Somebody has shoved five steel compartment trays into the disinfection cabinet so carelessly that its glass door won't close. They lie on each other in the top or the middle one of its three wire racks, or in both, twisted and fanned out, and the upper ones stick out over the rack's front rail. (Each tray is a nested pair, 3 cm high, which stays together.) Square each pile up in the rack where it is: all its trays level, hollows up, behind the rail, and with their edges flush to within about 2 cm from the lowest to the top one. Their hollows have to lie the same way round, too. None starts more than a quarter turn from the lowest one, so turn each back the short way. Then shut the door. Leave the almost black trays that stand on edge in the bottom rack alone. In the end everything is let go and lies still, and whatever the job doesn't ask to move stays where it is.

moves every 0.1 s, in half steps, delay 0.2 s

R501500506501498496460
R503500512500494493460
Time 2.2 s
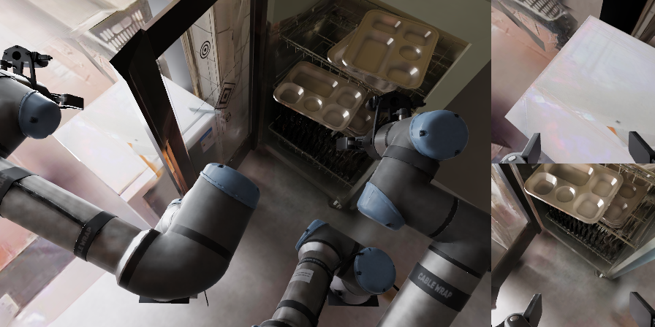C562 R573664347502588547600500496088 L381661378502587549600500497088

R507498530502486481460
R512500547503478470490
R518498572504466452460
R521496594504456438475
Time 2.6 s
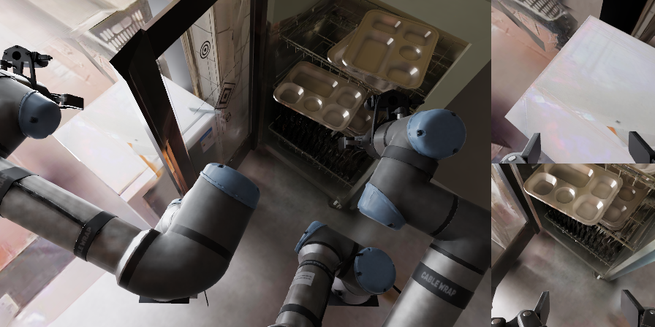C562 R573664348504588547600497499067 L381661378502587549600500497088

R526496615505448424487
R528494629507442415487
R526494638508438410500
R528492642507436408500
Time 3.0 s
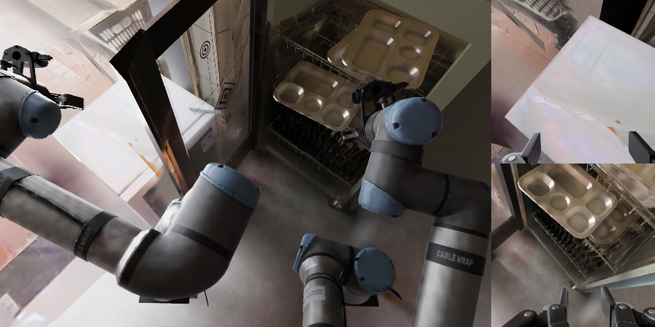C562 R577663360518584551593469518034 L381661378502587549600500497088

R526492641507436408500
R527492639506436406500
R524494624507442415500
R521494611505448424500
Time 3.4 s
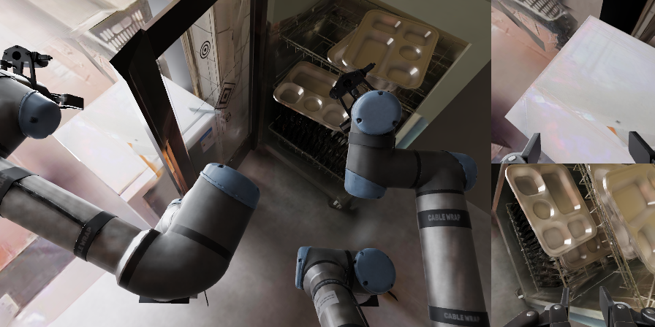C562 R580662375532574559571440536034 L381661378502587549600500497088

R517496586503460440500
R513498565502470454500
R509500542502480471500
R505500524501488483500
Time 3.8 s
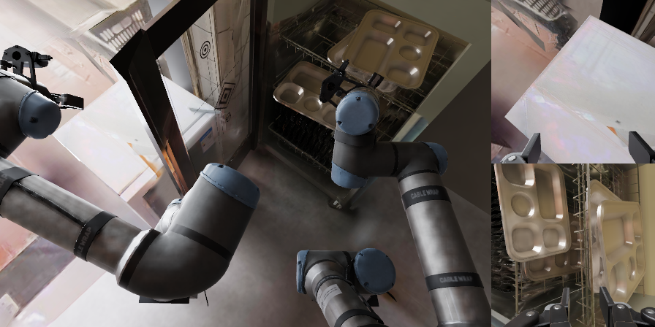C562 R583661390540559570536420547034 L381661378502587549600500497088

R503500512500494490500
R502502507
R502502504
hold
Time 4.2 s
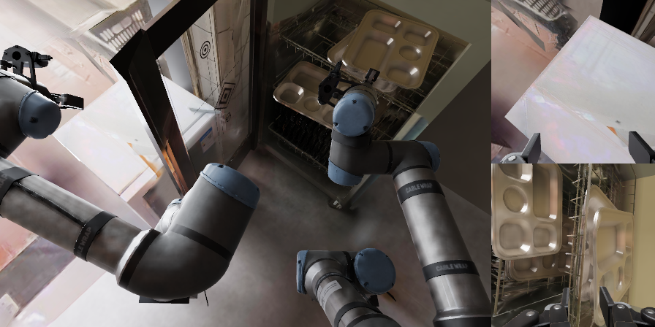C562 R584661393541556572528417548034 L381661378502587549600500497088

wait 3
R502502507
R508502513499498502500
R521506531495498504500
R532508550491498506500
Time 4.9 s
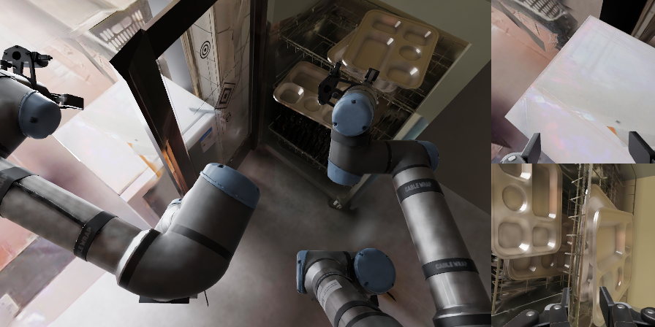C562 R584661393541556572527417549034 L381661378502587549600500497088

R548510572488498509500
R558514589484498511500
R561514592484500511500
R561514592484500511500
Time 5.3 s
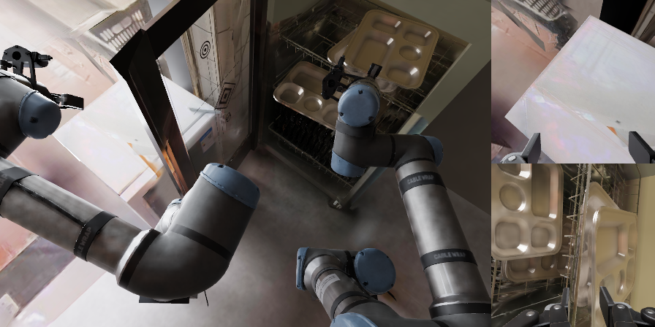C562 R588663400539560570529420552034 L381661378502587549600500497088

R552510574487500508500
R541508559491500506500
R527504538492500504500
R517502523
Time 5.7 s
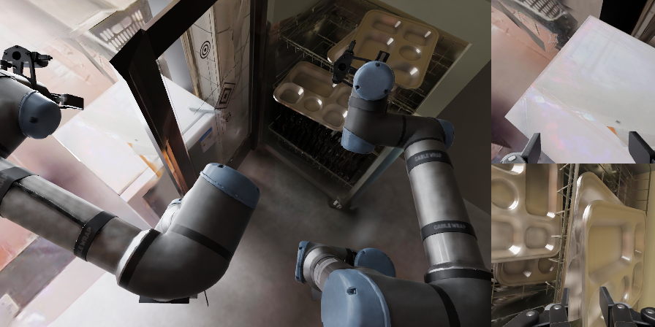C562 R594664409537565566532424557034 L381661378502587549600500497088

R509500512
R505498506
R503498502
hold
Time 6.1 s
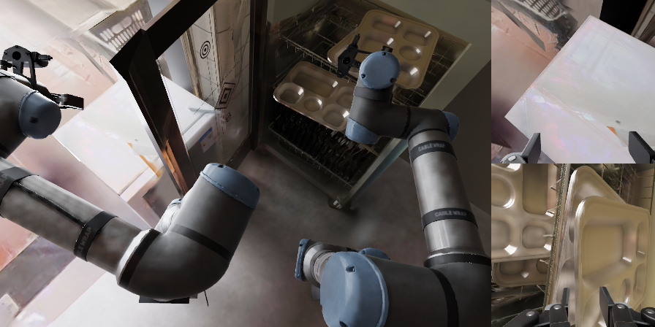C562 R597665413536567565532426559034 L381661378502587549600500497088

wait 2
R502502504
R504504505
R508514513
R511522521
R513528525
R515536529
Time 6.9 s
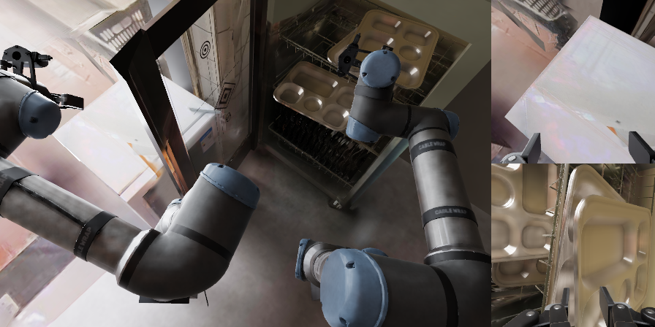C562 R597666414536567564533426559034 L381661378502587549600500497088

R515536529
R515536529
R513530522
R511524518
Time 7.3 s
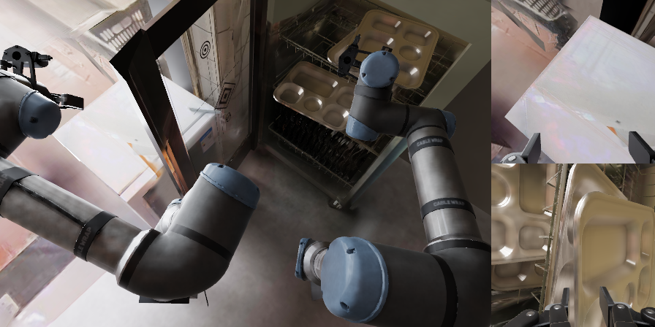C562 R599669417536567565533426559034 L381661378502587549600500497088

R507516510500500500466
R504508505500500500466
R502504501500500500466
hold
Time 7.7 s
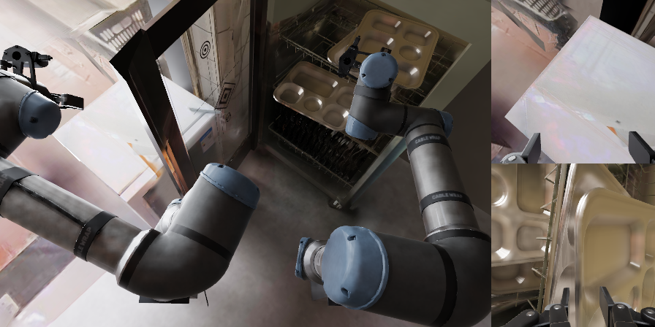C562 R600672419536567565533426559034 L381661378502587549600500497088

R494500501502502501479
R489500502502506501483
R476500509502514501483
R464500515500522500483
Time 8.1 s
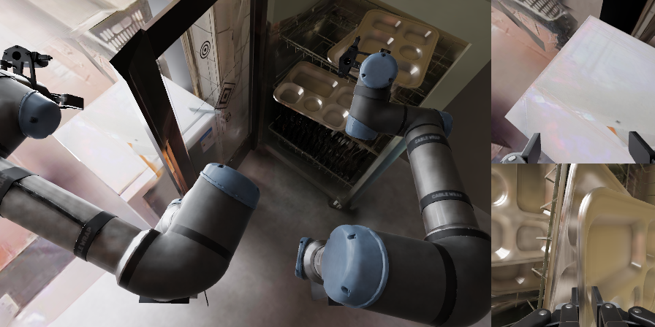C562 R600672420536567564533426559017 L381661378502587549600500497088

R448498528501532498490
R437498537501540498490
R436498542501542498490
R437498543501542498490
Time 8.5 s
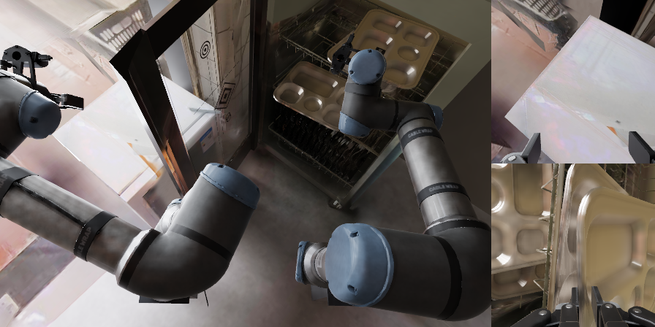C562 R597673421541567561538426556017 L381661378502587549600500497088

R449498537500536500490
R460498530500528500490
R474500521500518500490
R483504512500512500490
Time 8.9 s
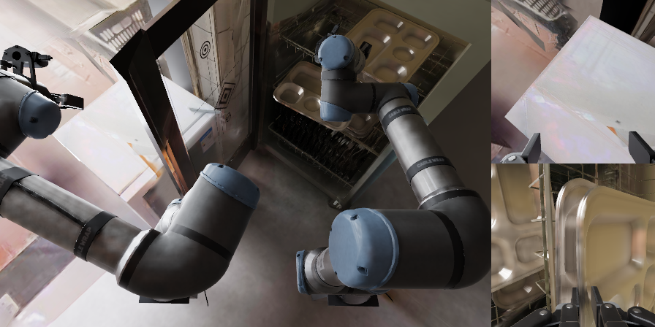C562 R590673426551567554546426549016 L381661378502587549600500497088

R490504507500506500514
R495506504500502500509
R496506502500502500510
R497506500500500500510
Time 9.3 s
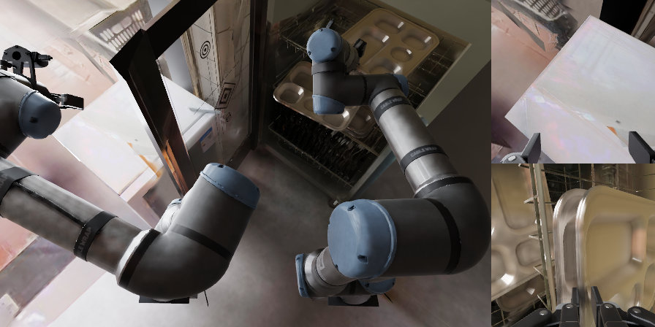C562 R587673428555567550549426546016 L381661378502587549600500497088

R497504500500500500505
R497504500
hold
hold
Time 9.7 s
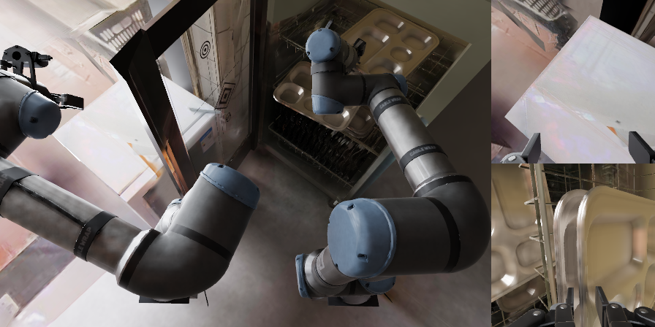C562 R587673428555567550549426545026 L381661378502587549600500497088

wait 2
R495498496
R492492494
R485478486
R477464480
R468460473
R460458467501500498500
R445484460506500495500
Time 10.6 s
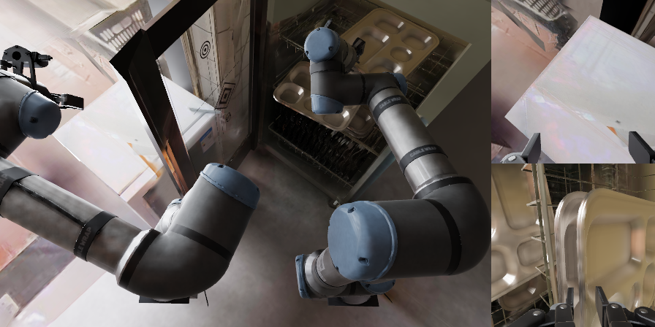C562 R586671427555567550549426546026 L381661378502587549600500497088

R431510455510500490500
R417546454515498487500
R408574453518498483500
R404594457520498480500
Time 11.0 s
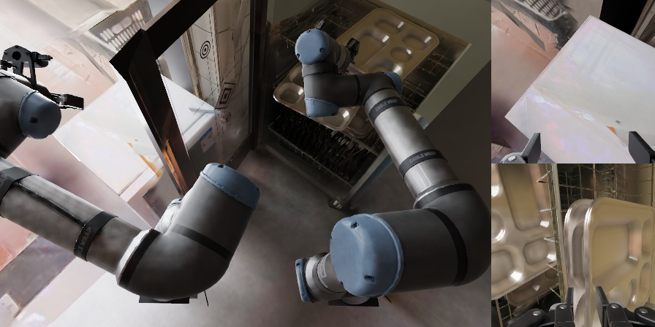C562 R579669423556565551548424545026 L381661378502587549600500497088

R402610461521498479500
R404618467523496477500
R407624474525496477500
R412628481527496475500
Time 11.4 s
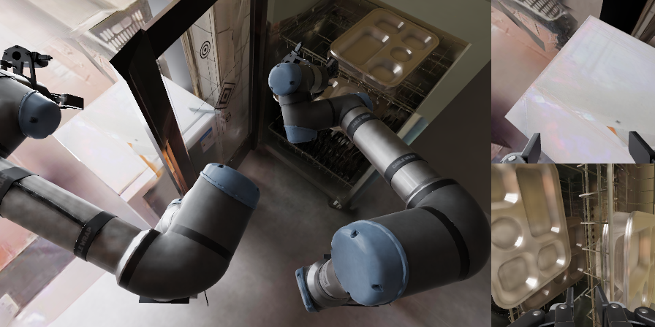C562 R566682418561555557540417538026 L381661378502587549600500497088

R414632487527496475500
R422636496527498475500
R428640503527498475500
R436642514526498472500
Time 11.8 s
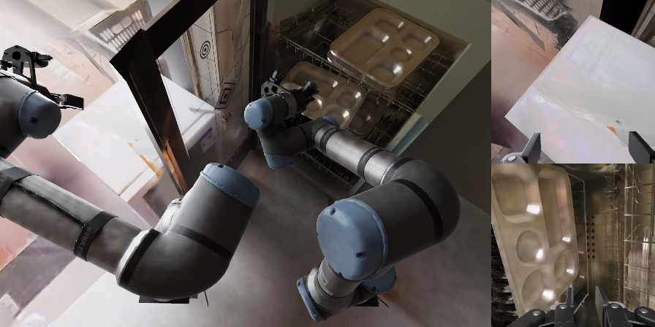C562 R557695416564544563531410531026 L381661378502587549600500497088

R443644522526496472500
R457640533525496474500
R467634540527496475500
R481612538520498480500
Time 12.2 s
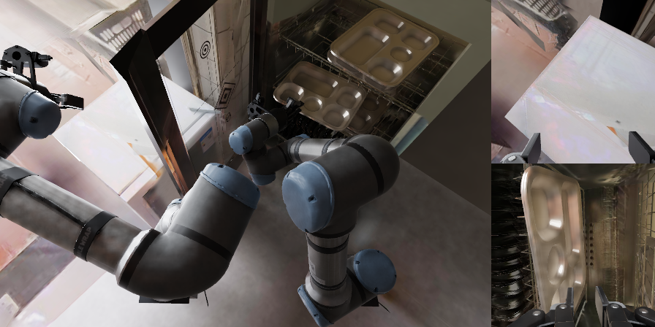C562 R549712418567529568521404521026 L381661378502587549600500497088

R489588534516498485500
R496560522510500490500
R499536514508500493500
R501518508
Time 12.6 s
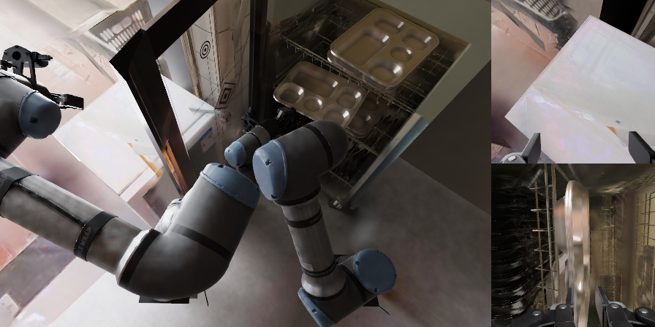C562 R545726423568517571512401512026 L381661378502587549600500497088

R502508504
R502502501
R502500501
hold
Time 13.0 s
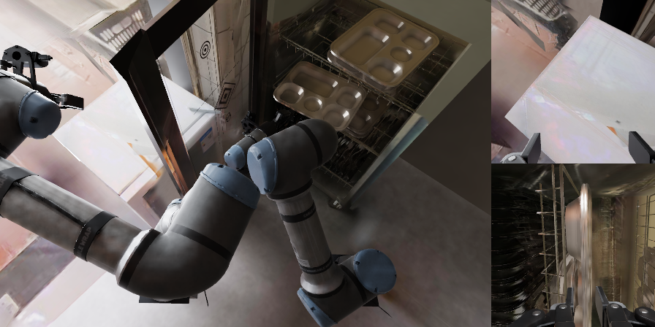C562 R545729424568514572509401510026 L381661378502587549600500497088

hold
hold
hold
R505500504
